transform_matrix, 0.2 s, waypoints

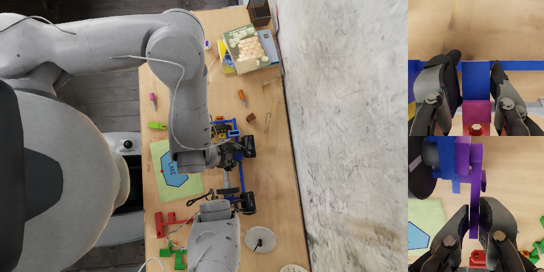R 345 -115 68, 6 4 -100, 5 -100 -3, 10. L 439 51 82, 65 0 -76, 0 -100 0, 26. Camera 310 -26 949, 2 19 -98, 99 -10 0
right matrix: 0.997 0.053 0.060 0.345 0.051 -0.998 0.036 -0.115 0.062 -0.032 -0.998 0.068; gripper: 0.010
left matrix: 0.761 0.000 0.649 0.439 0.001 -1.000 -0.002 0.051 0.649 0.002 -0.761 0.082; gripper: 0.026

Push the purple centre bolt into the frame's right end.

right matrix: 0.971 0.060 0.233 0.340 0.051 -0.998 0.043 -0.113 0.235 -0.030 -0.972 0.062; gripper: 0.000
left matrix: 0.761 -0.002 0.649 0.438 0.002 -1.000 -0.005 0.050 0.649 0.005 -0.761 0.082; gripper: 0.000
